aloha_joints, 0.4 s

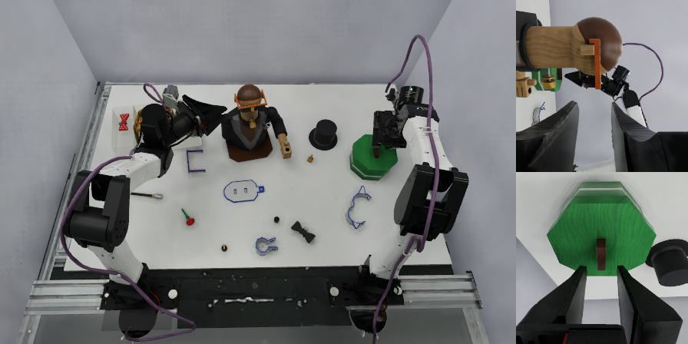R joints -13 103 86 -43 -4 -6, 412 -394 124, 49 -6 -87, 10 100 -1, 36. L joints -11 98 56 43 38 -90, 432 86 249, 66 -75 0, 0 0 100, 31. Camera -170 17 962, 50 -3 -87, -2 -100 3
[-0.196, 1.719, 0.971, 0.757, 0.661, -1.577, 0.34, -0.230, 1.796, 1.496, -0.752, -0.065, -0.112, 0.39]

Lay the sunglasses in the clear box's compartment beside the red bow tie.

[-0.240, 1.777, 1.047, 0.744, 0.599, -1.581, 0.34, -0.230, 1.796, 1.496, -0.752, -0.065, -0.112, 0.39]
